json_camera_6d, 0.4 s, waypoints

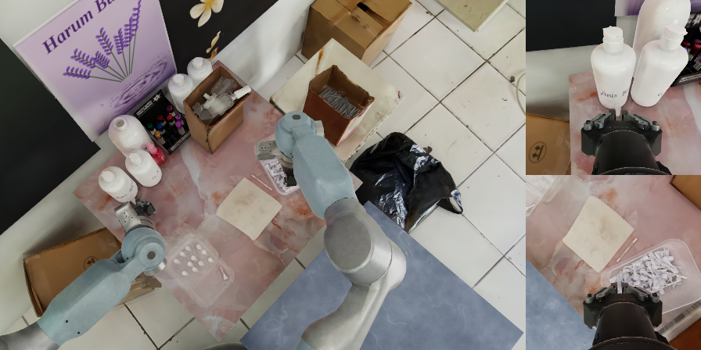R 72 26 1246, 0 39 92, -5 -92 39, 9. L -365 74 1250, -33 -31 89, 86 -49 15, 12. Camera 1233, 0 -29 -96
{"right": {"position": [0.072, 0.026, 1.246], "rotation": [-0.999, 0.047, -0.017, -0.050, -0.919, 0.390], "gripper": 0.009}, "left": {"position": [-0.365, 0.074, 1.250], "rotation": [-0.388, -0.816, -0.429, 0.860, -0.488, 0.149], "gripper": 0.012}}

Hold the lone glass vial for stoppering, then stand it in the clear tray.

{"right": {"position": [0.069, 0.017, 1.210], "rotation": [-0.998, 0.043, -0.041, -0.056, -0.919, 0.391], "gripper": 0.000}, "left": {"position": [-0.353, 0.080, 1.210], "rotation": [-0.349, -0.835, -0.426, 0.896, -0.431, 0.110], "gripper": 0.000}}
